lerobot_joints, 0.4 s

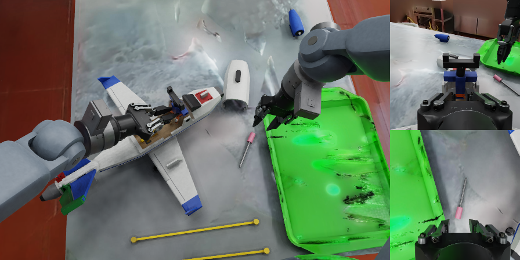R joints -104 -43 43 109 5 23 -28, 400 -260 72, 6 24 -97, 51 83 23, 36. L joints -35 -51 95 -93 -79 -6 21, 504 -62 110, 18 -85 -49, -98 -20 0, 18. Camera 113 41 900, 38 -16 -91, -38 -92 0
{"right_j1.pos": -104.1, "right_j2.pos": -42.7, "right_j3.pos": 42.8, "right_j4.pos": 109.0, "right_j5.pos": 5.0, "right_j6.pos": 22.8, "right_j7.pos": -28.4, "right_grip.pos": 35, "left_j1.pos": -34.9, "left_j2.pos": -50.8, "left_j3.pos": 95.5, "left_j4.pos": -93.4, "left_j5.pos": -78.9, "left_j6.pos": -5.7, "left_j7.pos": 20.8, "left_grip.pos": 17}

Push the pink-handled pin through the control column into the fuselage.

{"right_j1.pos": -112.6, "right_j2.pos": -55.1, "right_j3.pos": 47.0, "right_j4.pos": 95.6, "right_j5.pos": 29.8, "right_j6.pos": 22.4, "right_j7.pos": -43.0, "right_grip.pos": 29, "left_j1.pos": -34.9, "left_j2.pos": -50.8, "left_j3.pos": 95.5, "left_j4.pos": -93.4, "left_j5.pos": -78.9, "left_j6.pos": -5.7, "left_j7.pos": 20.8, "left_grip.pos": 0}
